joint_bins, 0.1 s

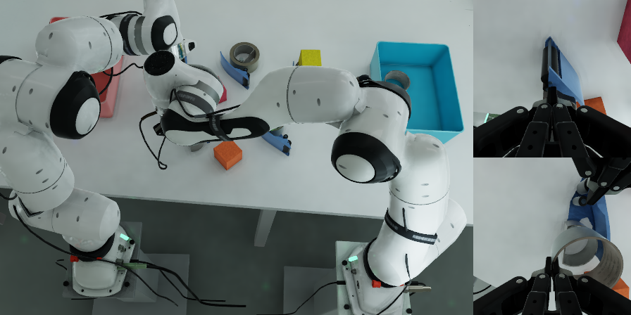R joints 41 26 26 -96 -16 120 39, 292 196 104, 1 0 -100, 58 -82 1, 5. L joints -14 7 -9 -125 -17 108 -29, 392 202 72, -47 -17 -87, 33 -94 1, 0. Camera -246 -4 1195, 40 2 -92, 8 -100 1

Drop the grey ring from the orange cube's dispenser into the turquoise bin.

125 123 130 126 130 125 125 0 128 128 128 128 128 128 128 0
